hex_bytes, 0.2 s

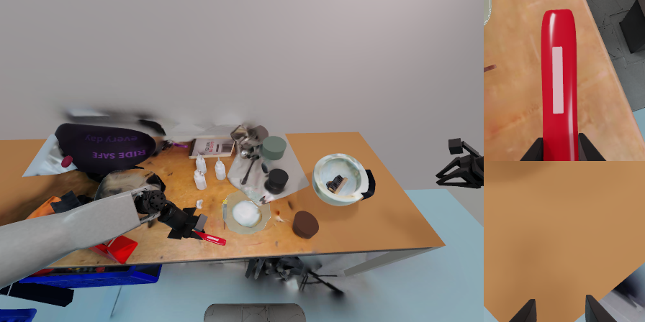R 634 445 315, -30 93 23, 62 1 79, 28. L -144 603 197, 54 83 -16, -28 0 -96, 20. Base. Head 0 48. Camera 657, 0 75 66, 100 0 0

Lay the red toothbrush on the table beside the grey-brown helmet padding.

800800800800800800AEC6B87B271D882801770E5E800800800800800
